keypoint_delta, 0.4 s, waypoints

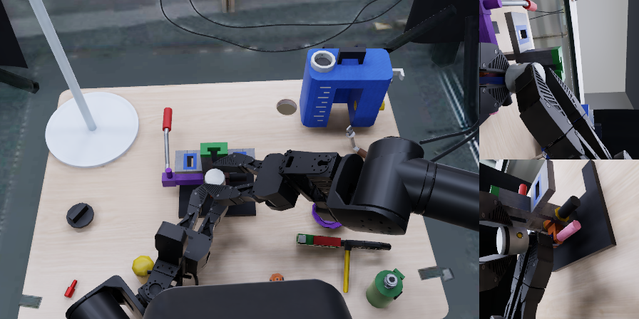R -44 776 452, -75 55 37, -35 15 -92, 38. L -47 833 459, 32 15 93, 94 7 -33, 14. Camera 906, 0 84 54, 100 0 0

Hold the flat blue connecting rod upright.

R500500500504499510496502490 L500500500496500501504500498
